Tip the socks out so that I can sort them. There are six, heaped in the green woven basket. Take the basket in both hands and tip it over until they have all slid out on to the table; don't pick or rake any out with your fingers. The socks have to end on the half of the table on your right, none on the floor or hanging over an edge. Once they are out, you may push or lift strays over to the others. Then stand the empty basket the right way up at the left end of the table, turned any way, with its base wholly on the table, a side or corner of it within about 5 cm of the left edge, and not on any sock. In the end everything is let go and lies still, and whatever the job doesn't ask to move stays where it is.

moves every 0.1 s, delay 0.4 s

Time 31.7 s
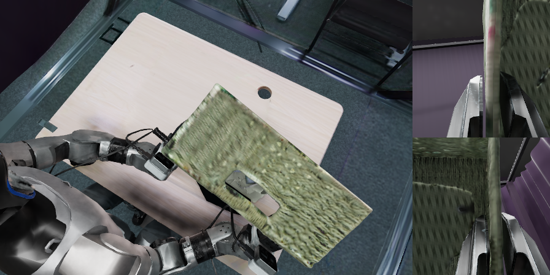C571 R545614256549416525576526440010e481652237 L501614305544414527579523443011e432642299

R485492481508503491492 L487492486507501492490e498505496
R486493481508503491492 L487493485508501492490e497506495
R486493481508503491492 L487491487508501492490
R488492484507503492492 L490491488507501493490
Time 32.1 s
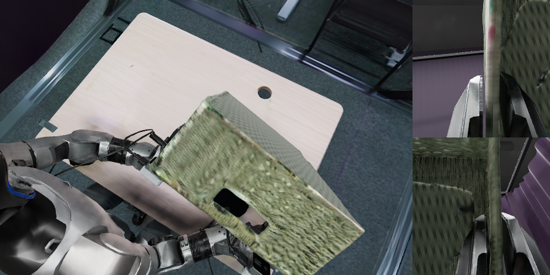C571 R542614252545413519576526441010e480652238 L498613301540411520579523443011e431642299

R490493486507503492492 L490490488507500494490
R491493488508501492492 L489490488508499494490
R492495488509501492492 L489490486509499494490
R493496487509501493492 L491491487508499494490e498503497
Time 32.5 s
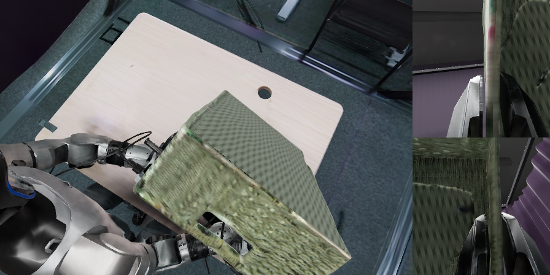C571 R539615247540409510577527442010e478653239 L495612297535407512580523444011e430644298

R494495489508501493492 L492491488507499494490e498504496
R495494492505501495492 L494492492505499496490
R497494494505500495492 L494491493506498495490
R498494496505499494492 L494492493506498495490
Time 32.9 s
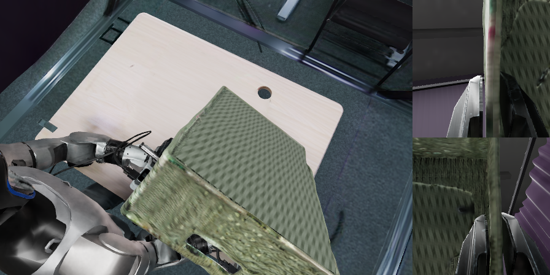C571 R536615243535406501579529445010e478653241 L492609293530405503581524447011e429644299

R498493496506499494492 L493491493506497494490
R499493497505499494492 L494491493506497495490
R499492497505500494492 L494491493506497495490
R499493497504500494492 L495492494505498495490
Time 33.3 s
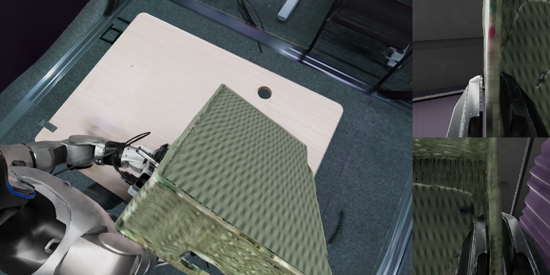C571 R536615241532406494580531448009e478653242 L491608290527404496582525449011e428645298

R498493496504500494492 L495492494504498495490
R498493496503500495492 L495492494504499495490e501501497
R498492498502501495492 L496493497503499496490e501502496
R499491499502500495492 L496493498503498496490
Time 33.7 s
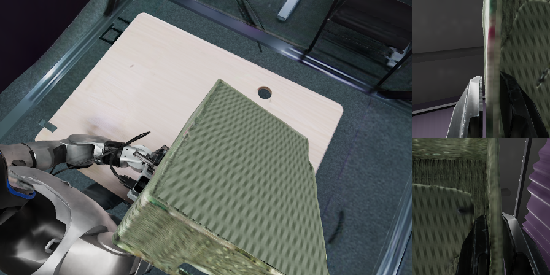C571 R536616241530405488582532453009e480652244 L490606287524404490585526454011e428645298

R500491500503500494492 L496493497504498495490
R501491500503499494492 L496493495504497495490
R501491500504499494492 L496493495504497495490
R501492499504499494492 L496492495505497495490
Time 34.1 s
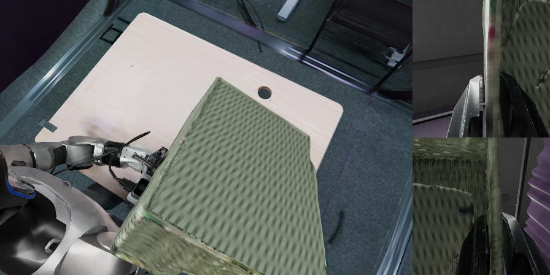C571 R536616240528405484583532454009e480652245 L489605286522404486586526456011e428646297

R500491499504499494492 L496492495505498495490
R500491499504499494492e507495511 L496492495505498494490
R500491500504499494492e507495512 L496492495505497494490
R500491501502499494492 L496494497503498495490
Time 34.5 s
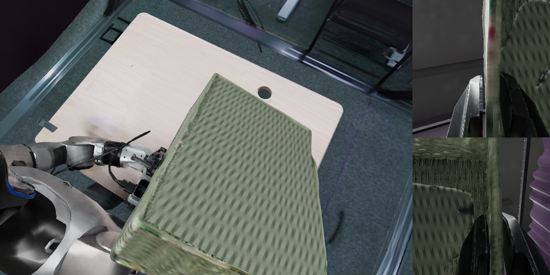C571 R537616241525405480585532458009e482651247 L488604284520404482588526459011e428645297

R500493501500500496492 L497495499501498497490
R499492501499501496492 L497494500500499497490
R499491500499501496492 L497494501500499497490
R498491500498501496492 L497495501500500497490
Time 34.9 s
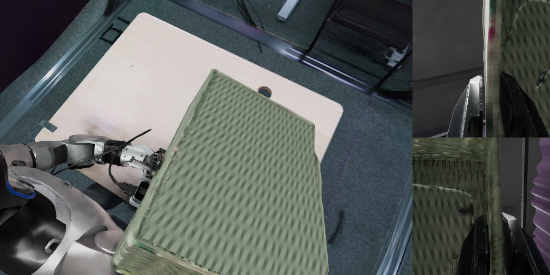C571 R537615240523406474587532462009e483650250 L487603283517404476589525463011e429645298

R498491500498501496492 L497495501500500497490
R498493500499501497492 L497496501
R499495501 L498497501
R499497500 L499497501
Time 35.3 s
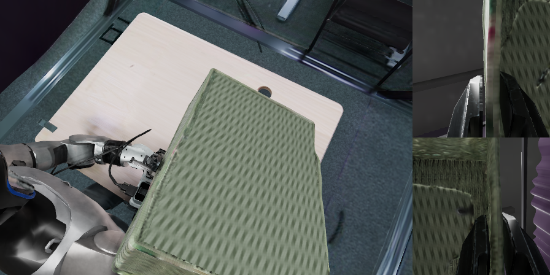C571 R538615240522406473587531462009e484649251 L487603282517405476590525463011e429645298

L499498501
hold
hold
hold
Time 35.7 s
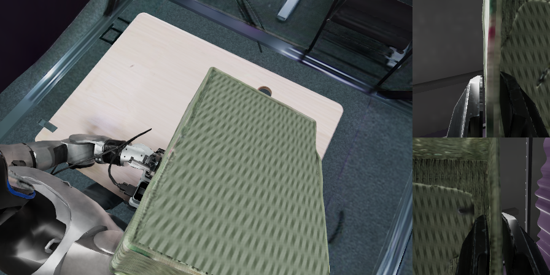C571 R537614241520406474588529462010e485649251 L487602282516404475590524464011e429644298

hold
R500497506498500501492 L499498506498499500490
R500494511497499501492 L499496511497499500490
R499492515496499501492 L498494515496499500490
R499493516496499502492 L498495516496499501490
R499493516496499502492 L498494516496499501490
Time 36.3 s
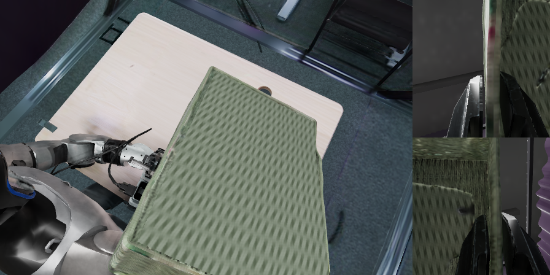C571 R537613241519405474588528462010e485649251 L487601282515404476590524463011e429644298

R500493516496499502492 L498494516496499501490
R500493517496499502491 L498495516496499501490
R499493517496499502491 L497495516496499500490
R499496511 L498497511
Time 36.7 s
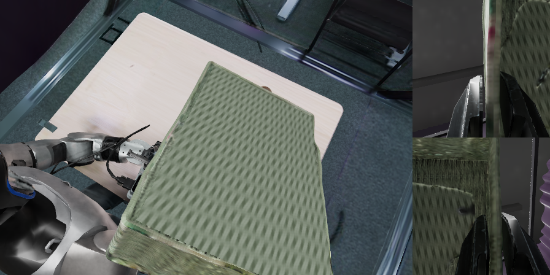C571 R537610245520404479588527461010e484649252 L486600287516403480590523463011e428644300

R500497511498499502491 L498498511497499500490
R500497513498499502491 L498497512497499501490e496503499
R500495516497499502491 L497496515496499501490
R499495517497499502491 L496496516496499500490
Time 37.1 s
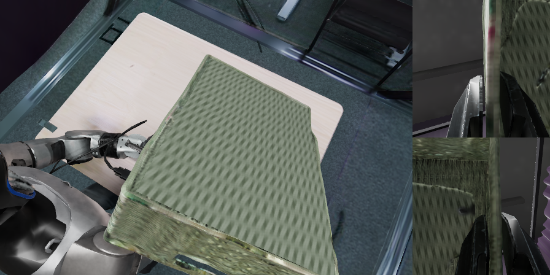C571 R537607250521404484588526461010e484649253 L486598292517403485590522463011e427644301

R498494517497499502491 L496497516496499500490
R498494517496499502491 L496497517496499501490
R499494517496499502491 L497497516496499501490
R499495517496499502491 L497497516496499501490
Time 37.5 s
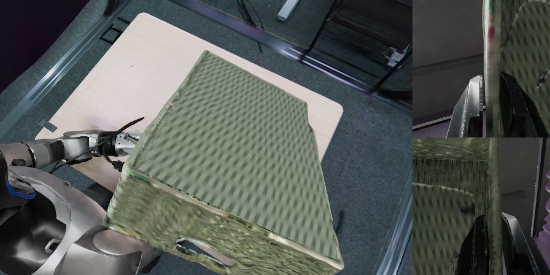C571 R537605254522403488589525461010e484649254 L485598296519402489591522464011e426645301

R499497512 L497498512497499500490
R499498512498500501491 L497499512497499500490
R499497514497499502491 L497499513496499500490
R499497517496499502491 L496499516495499501490
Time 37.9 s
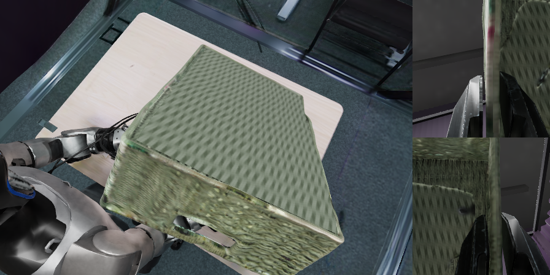C571 R536603260523403493589524461010e483649255 L484596301520402494591521464011e425645302

R499496518496499502491 L496499517495499501490
R498496518496499502491 L496498517495499501490
R498496518496500502491 L496499517495499501490
R498496518496500502491 L496498517495499501490
